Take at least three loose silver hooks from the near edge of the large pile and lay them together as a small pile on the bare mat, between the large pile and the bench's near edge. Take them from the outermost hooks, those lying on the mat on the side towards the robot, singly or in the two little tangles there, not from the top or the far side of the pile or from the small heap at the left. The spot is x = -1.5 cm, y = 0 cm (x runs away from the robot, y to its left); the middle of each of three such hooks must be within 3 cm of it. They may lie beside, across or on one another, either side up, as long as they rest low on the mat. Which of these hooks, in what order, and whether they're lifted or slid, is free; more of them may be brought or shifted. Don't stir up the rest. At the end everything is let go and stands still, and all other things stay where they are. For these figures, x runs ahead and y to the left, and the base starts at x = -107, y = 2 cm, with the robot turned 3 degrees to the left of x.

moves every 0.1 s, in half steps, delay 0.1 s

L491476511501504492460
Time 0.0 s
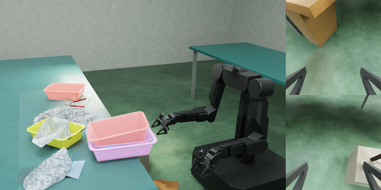C520 R518763768416549476465486593099e627745816 L575773642428557461461513591099e684745681

L480446522503508486460
L458392539503516482460
L439348544502520479468
L427320546500522483485
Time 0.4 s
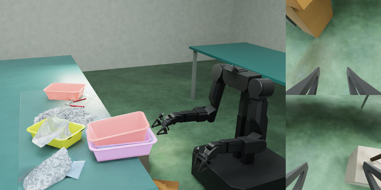C520 R518763768416549476465486593099e627745816 L574764650441575471471514595038e677744678

L433328548501522481495
L439342553503522477500
L441348556504522476500
L435346564505524476500
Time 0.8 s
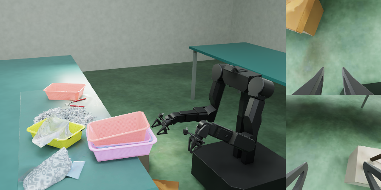C520 R518763768416549476465486593099e627745816 L560735664448585489487505599033e655729663

L473362530487526452500e367086223
L484360519491520438500e359068320
L483348521491516432500e365076413
L477336504488510433500e385100486
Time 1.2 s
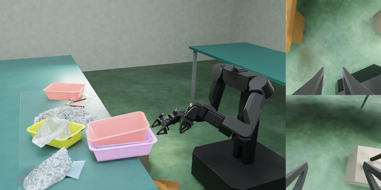C520 R518763768416549476466486593099e627745816 L553715680465594502512502599033e635686638

L464320492487506441500e413134544
L454332492489504457500e438204578
L443352507491506475500e452278602
L452408502489502491500
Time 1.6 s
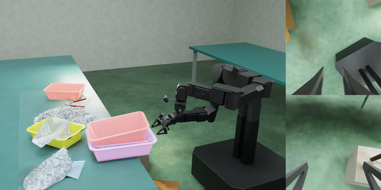C520 R518763768416549476465486593099e627745816 L548685683496600501523500597033e621638642

L477462499497498490500
L491498496499498493500e490472530
L489490495e494478519
L493480501
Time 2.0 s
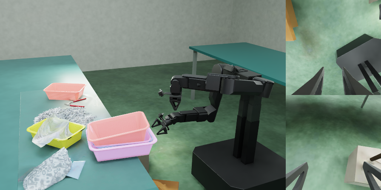C520 R518763768416549476466486593099e627745817 L546683683502600501522499598033e617625651

L493486501
L494490504
L494490504
L497490503
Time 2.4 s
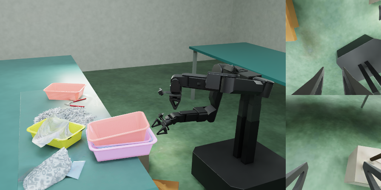C520 R518763768416549476466486593099e627745817 L546682683501600501522499598033e617624651

L497492501
hold
hold
hold
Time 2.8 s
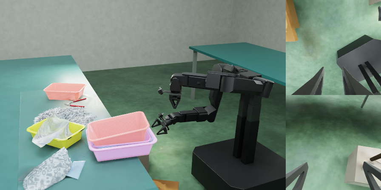C520 R518763768416549476466486593099e626745816 L545681683500600500522499598033e617624651

B505499500
B510499500
B515498500
B519497500
B520497500
B520496500
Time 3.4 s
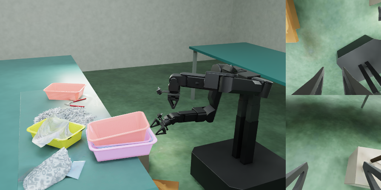C520 R515763767416549476466486593099e623745815 L542681682500600500522499598033e614624651

B520496500
B520496500
B520496500
B520496500
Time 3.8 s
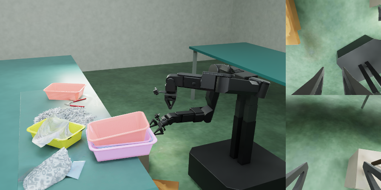C520 R510763766416549476466486593099e619745814 L537681681500600500522499598033e609624649

B520496500
B520496500
B520496500
B520496500
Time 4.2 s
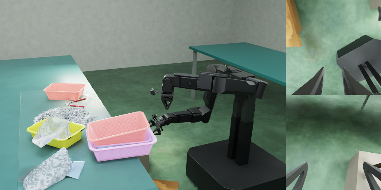C520 R505763765416549476466486593099e614745813 L532681680500600500522500598033e604623648

B520496500
B520496500
B520496500
B520496500
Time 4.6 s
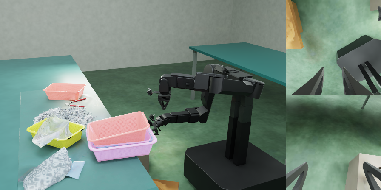C520 R500763763416549476466486593099e609745812 L528681679500600500522500598033e600623647

B520496500
B520497500
B520497500
B521496500
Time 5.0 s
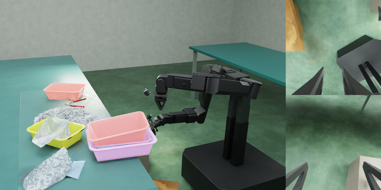C520 R495763762416549476466486593099e604745811 L523681677500600500522500598033e595623646

B521496500
B521496500
B520496500
B520496500
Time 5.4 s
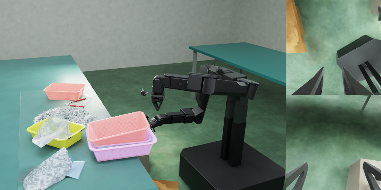C520 R491763761416549476466486593099e599745809 L518681676500600500522500598033e590623644

B520496500
B520496500
B520496500
B520496500
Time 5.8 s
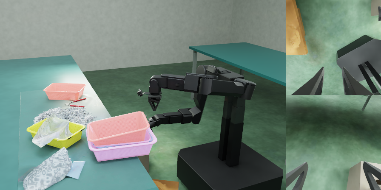C520 R486763760416549476466486593099e595745808 L513681675500600500522500598033e585623643

B520496500
B520496500
B520496500
B520496500
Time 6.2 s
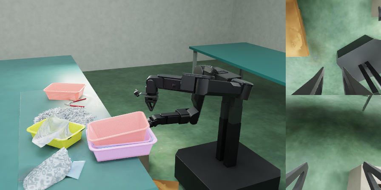C520 R481763758416549476466486593099e590745807 L508681674500600500522500598033e580623642

B520496500
B520496500
B520496500
B520496500
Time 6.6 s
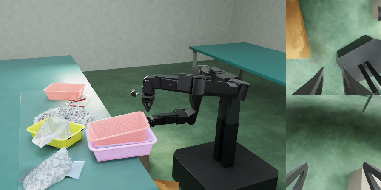C520 R476763757416549476466486593099e585745806 L503681672500600500522500598033e575623641

B520496500
B520496500
B520497500
B520497500
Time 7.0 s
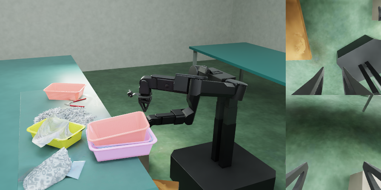C520 R471763756416549476466486593099e580745804 L499681671500600500522500598033e571623640

B520497500
B520496500
B520496500
B520496500
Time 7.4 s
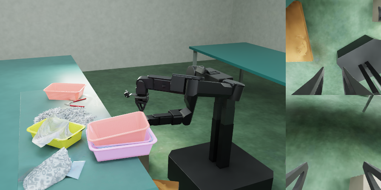C520 R467763755416549476466486593099e575745803 L494681670500600500522500598033e566623638

B520496500
B520496500
B520496500
B520496500
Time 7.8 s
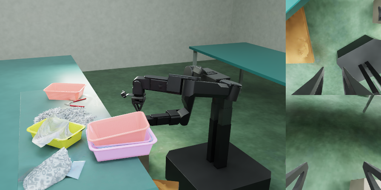C520 R462763754416549476466486593099e571745802 L489681669500600500522500598033e561623637

B520496500
B520496500
B520496500
B520496500
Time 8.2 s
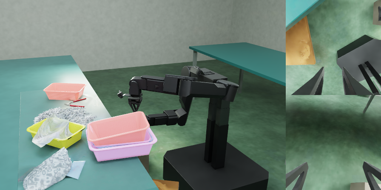C520 R457763752416549476466486593099e566745801 L484681667500600500522500598033e556623636

B521496500
B521496500
B521496500
B520496500
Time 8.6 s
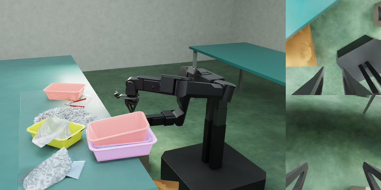C520 R452763751416549476466486593099e561745799 L479681666500600500522500598033e552623635

B520496500
B520496500
B520496500
B520496500
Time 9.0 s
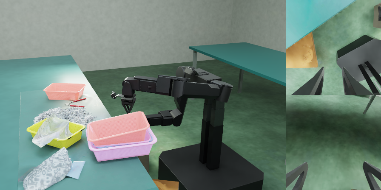C520 R447763750416549476466486593099e556745798 L475681665500600500522500598033e547623633

B520496500
B520496500
B520496500
B520496500
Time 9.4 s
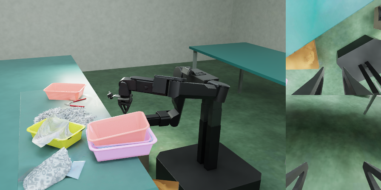C520 R443763749416549476466486593099e551745797 L470681664500600500522500598033e542623632

B520496500
B520496500
B520496500
B520496500
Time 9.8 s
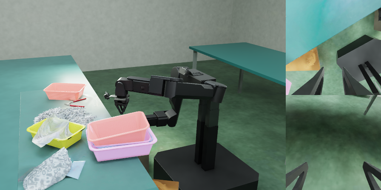C520 R438763747416549476466486593099e547745796 L465681663500600500522500598033e537623631

B520497500
B520497500
B520497500
B520496500
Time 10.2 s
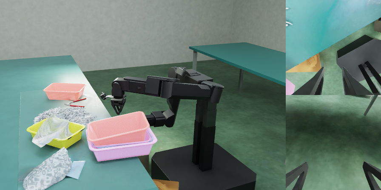C520 R433763746416549476466486593099e542745795 L460681661500600500522500598033e532623630

B520496500
B520496500
B520496500
B520496500
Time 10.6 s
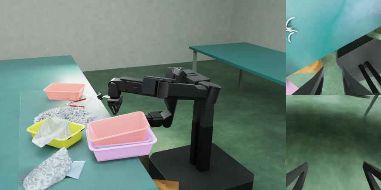C520 R428763745416549476466486593099e537745793 L456681660500600500522500598033e528623628

B520496500
B520496500
B520496500
B520496500
